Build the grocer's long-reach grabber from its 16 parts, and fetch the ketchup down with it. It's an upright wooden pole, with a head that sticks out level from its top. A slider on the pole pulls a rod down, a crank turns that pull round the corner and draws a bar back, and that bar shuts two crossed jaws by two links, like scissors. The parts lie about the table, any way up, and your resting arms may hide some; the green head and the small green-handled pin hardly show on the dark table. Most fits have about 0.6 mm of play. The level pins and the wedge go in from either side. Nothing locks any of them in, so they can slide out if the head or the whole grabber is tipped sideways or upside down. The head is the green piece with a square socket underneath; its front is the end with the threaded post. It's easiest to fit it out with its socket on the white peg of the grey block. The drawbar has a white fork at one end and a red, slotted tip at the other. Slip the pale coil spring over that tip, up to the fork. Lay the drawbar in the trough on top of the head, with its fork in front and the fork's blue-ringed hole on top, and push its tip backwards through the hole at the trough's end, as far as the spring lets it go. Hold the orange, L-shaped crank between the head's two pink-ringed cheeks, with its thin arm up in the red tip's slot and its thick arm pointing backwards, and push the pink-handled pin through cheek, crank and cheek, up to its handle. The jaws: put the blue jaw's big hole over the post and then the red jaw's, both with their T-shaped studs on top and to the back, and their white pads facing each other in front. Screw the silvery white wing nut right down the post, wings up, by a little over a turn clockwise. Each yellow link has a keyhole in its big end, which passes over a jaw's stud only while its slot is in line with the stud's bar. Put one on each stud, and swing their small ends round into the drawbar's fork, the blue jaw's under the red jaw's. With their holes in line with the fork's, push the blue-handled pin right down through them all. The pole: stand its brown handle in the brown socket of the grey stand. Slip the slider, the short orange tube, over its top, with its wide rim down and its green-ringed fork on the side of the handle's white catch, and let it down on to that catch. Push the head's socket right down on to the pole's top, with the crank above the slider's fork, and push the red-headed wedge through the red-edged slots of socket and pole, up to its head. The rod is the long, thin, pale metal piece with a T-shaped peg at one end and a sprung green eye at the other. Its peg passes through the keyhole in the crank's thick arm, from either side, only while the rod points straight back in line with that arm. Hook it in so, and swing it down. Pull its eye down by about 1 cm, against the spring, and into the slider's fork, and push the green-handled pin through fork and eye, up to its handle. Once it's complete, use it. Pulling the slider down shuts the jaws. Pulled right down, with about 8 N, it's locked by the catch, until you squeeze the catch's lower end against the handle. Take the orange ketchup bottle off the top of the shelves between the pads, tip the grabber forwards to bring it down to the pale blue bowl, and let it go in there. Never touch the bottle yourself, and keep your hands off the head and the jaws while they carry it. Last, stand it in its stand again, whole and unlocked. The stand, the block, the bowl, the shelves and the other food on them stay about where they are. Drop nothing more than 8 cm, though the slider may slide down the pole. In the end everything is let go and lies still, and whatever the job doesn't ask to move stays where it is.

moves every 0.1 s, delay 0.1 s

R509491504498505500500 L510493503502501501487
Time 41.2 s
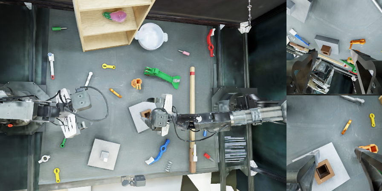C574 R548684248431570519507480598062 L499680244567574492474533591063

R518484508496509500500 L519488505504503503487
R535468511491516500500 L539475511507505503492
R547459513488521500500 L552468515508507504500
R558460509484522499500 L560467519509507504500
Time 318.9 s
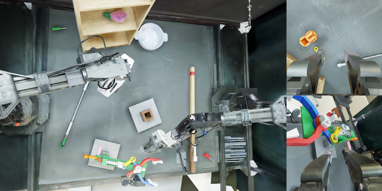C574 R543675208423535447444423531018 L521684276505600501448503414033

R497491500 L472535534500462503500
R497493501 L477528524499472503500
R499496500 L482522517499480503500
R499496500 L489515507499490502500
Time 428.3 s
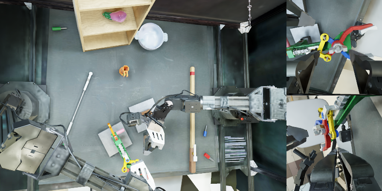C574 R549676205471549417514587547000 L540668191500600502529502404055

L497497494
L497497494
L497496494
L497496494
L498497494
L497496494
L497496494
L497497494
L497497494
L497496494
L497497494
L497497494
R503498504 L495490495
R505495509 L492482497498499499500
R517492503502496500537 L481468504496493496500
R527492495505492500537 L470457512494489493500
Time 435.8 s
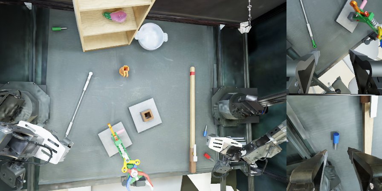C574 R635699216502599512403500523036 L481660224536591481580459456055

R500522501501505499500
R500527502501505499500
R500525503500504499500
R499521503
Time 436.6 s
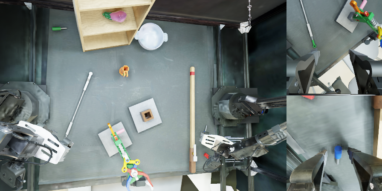C574 R635712216505599513404501528036 L481660224536591481580459456055

hold
hold
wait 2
R499500501500501500469
R500500500500501501469
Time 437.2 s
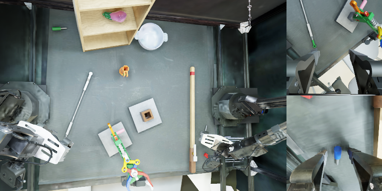C574 R635712217505599513404501529030 L481660224536591481580459456055

R500500500500500501482
R500500500500500500494
R500500500500499500494
R500500499500499500494
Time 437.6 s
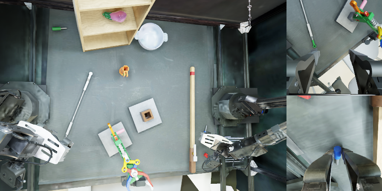C574 R635712217505599513405501530012 L481660224536591481580459456055

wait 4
R500496500
R500492500
R499480499
R496469496499500502490
R484464487495501506490
R473464481492501510490
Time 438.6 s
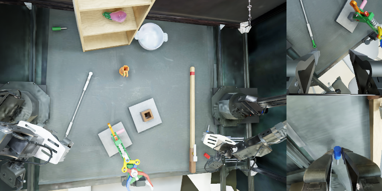C574 R636707218505599515405501530012 L481660224536591481580459456055

R458466473488502516490
R448467470485503519490
R442464468484503521490
R441460468483504522490
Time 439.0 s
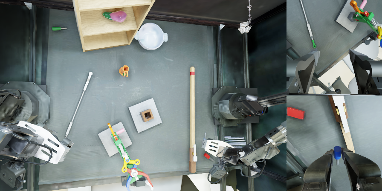C574 R622696209488599501406488532012 L481660224536591481580459456055

R441454470483504522490
R441450472483504523490
R441446476483505523490
R442445478483506522490
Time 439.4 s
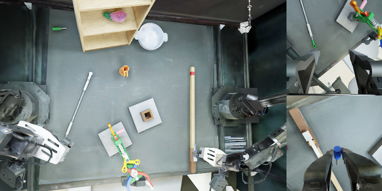C574 R604683199464592484412473539012 L481660224536591481580459456055

R441443482483507522490
R440443485482508522490
R438446488481510521490
R436448491480511521490
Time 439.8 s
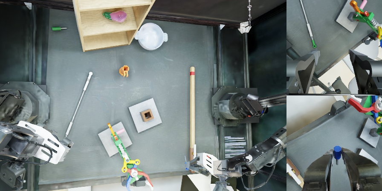C574 R584667193442576472424461552012 L481660224536591481580459456055

R433454496478512519490
R431458499476513518490
R429469504473513515490
R428478507471512513490
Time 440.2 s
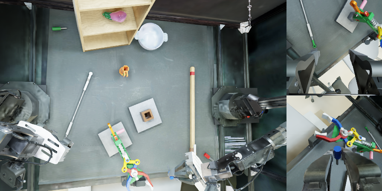C574 R562656191424555465441465573012 L481660224536591481580459456055

R431488512469510510490
R434494515468508508490
R452501512475504506490
R469505509484501505490
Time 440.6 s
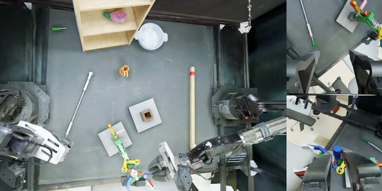C574 R540657194416536459453491588012 L481660224536591481580459456055

R485502502491500505490
R492499499495500504490
R496495501497500503490
R498493502
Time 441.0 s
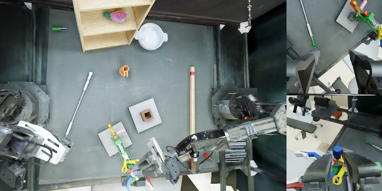C574 R534661195415529456453498588012 L481660224536591481580459456055

R499492503
R498490503
R498490503
R498490503
R498490503
R498490503
R498490503
R499491502
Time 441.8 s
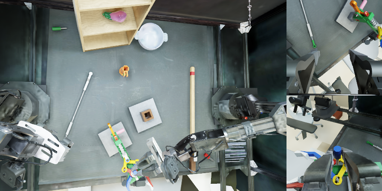C574 R534662195415529455453498588012 L481660224536591481580459456055

R499491501
R500492500
R500492500
R500493500
R500492500
R500493500
R499492500
R500493500
R500492500
R499492500
R499492500
R500493500
R500492500
R499492500
R500492500
R500493500
R500493500
R499492500
R500493500
R500493500
R500493500
R500493500
R500493500
R499495500
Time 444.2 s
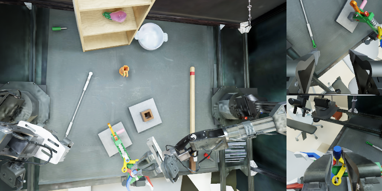C574 R534661195415528456453499588012 L481660224536591481580459456055

R499496500
R499496500
R499496500
R499497500
R499497500
R499497500
R499497500
R499497500
R499497500
hold
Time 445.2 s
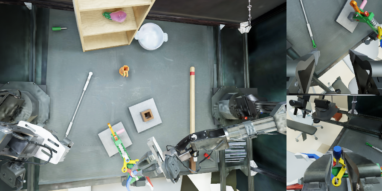C574 R534660195415528455453499588012 L481660224536591481580459456055

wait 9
R500503500
R500506500
R500511500500501500490
R500517500
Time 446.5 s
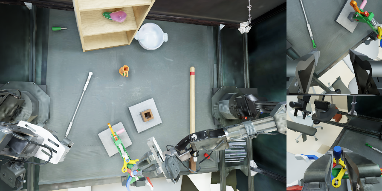C574 R533659195414526456454499589012 L481660224536591481580459456055

R501523500500501499490
R502527499
R502525499
R502523499
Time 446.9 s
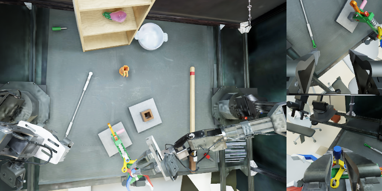C574 R533662196413524457455498589012 L481660224536591481580459456055

R503521499
R503518499
R503517499
R503515498
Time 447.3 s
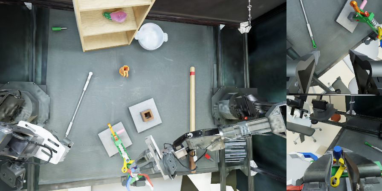C574 R533664196413524457455499589012 L481660224536591481580459456055

R503515499
R503514498
R503513499
R502510499
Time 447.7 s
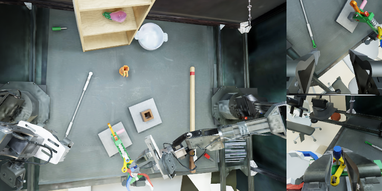C574 R533666196413525457455499589012 L481660224536591481580459456055

R503509498
R502508499
R502508499
R502508499
R502508499
R502508498
R502507499
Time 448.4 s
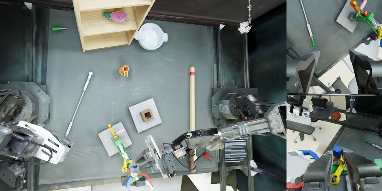C574 R533667196413526457455499589012 L481660224536591481580459456055

R502504499
R501504498
R501503498
R501502498
R501502498
R501502498
R501502498
R501502498
R501502498
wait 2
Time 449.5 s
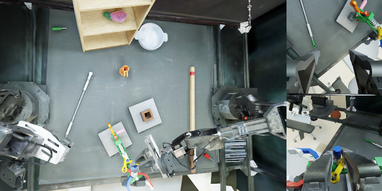C574 R533668196414526457455499589012 L481660224536591481580459456055

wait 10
R500500501
R500500502
R500499502
R500499504
R500500504
R499499505
R498498506
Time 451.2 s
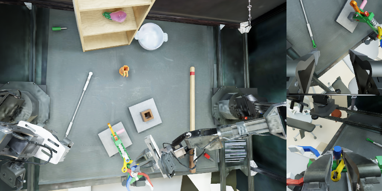C574 R534669196414527456454498589012 L481660224536591481580459456055

R498496507
R498498507
R498497507
R498497506
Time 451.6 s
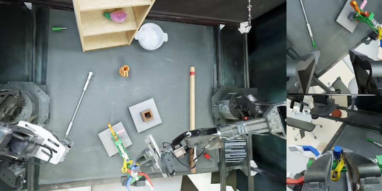C574 R534669196414527456454498589012 L481660224536591481580459456055

R498497506
R498497506
R498496505
R498496505
R498496506
R498496504
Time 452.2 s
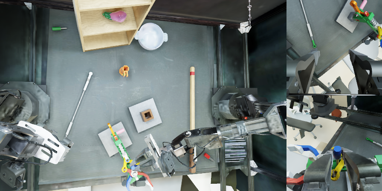C574 R534669197414527456454498589012 L481660224536591481580459456055

R499496503
R499496502
R499496501
R499496501
R499496501
R500497501
R499496501
R499496501
R500497501
R500497501
R499496501
R499496502
R500496502
R500496502
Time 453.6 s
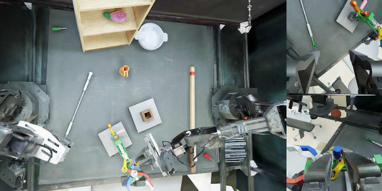C574 R534669197414527456454499589012 L481660224536591481580459456055

R499496501
R499495501
R499495501
R499495501
R499495499
R499497496
R498496495
R498496492
R497497490
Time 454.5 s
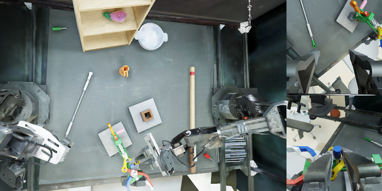C574 R533669198414527457455499590012 L481660224536591481580459456055

R497498489
R498499489
R498502490
R499503491
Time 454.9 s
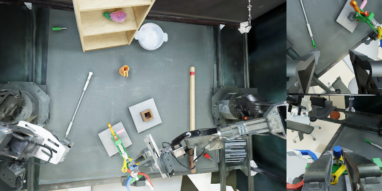C574 R532667197413526458456499590012 L481660224536591481580459456055

R499503493
R500503493
R500503493
R500503493
R500503494
R500503494
R500503494
R500503494
R500503494
R500503495
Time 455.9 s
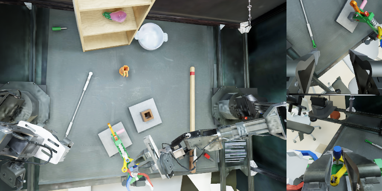C574 R532667196413526457456499590012 L481660224536591481580459456055

R500502497
hold
hold
hold
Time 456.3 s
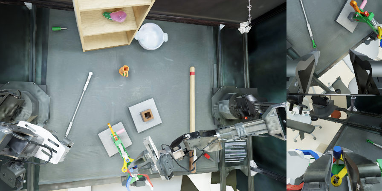C574 R532668195414527457455499589012 L481660224536591481580459456055

hold
R499500499
R499499498
R499499497
R499500496
R498500498
R498499498
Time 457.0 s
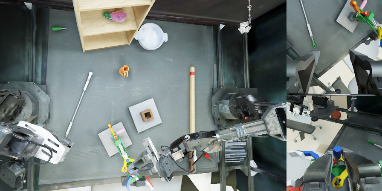C574 R532668194414527457455499589012 L481660224536591481580459456055

R499499499
R499500499
R499500498
R498500498
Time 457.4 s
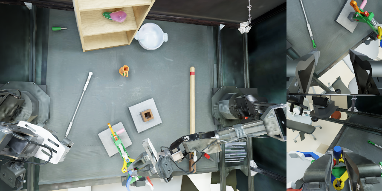C574 R531668193414527457455499589012 L481660224536591481580459456055

hold
hold
hold
hold
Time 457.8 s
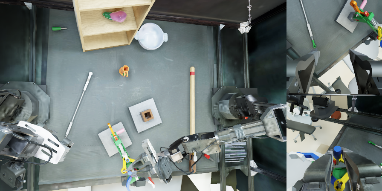C574 R531668193414527457455499589012 L481660224536591481580459456055

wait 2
R500498500
R501498501
R501495502
R501490503
R501484504
R499477504
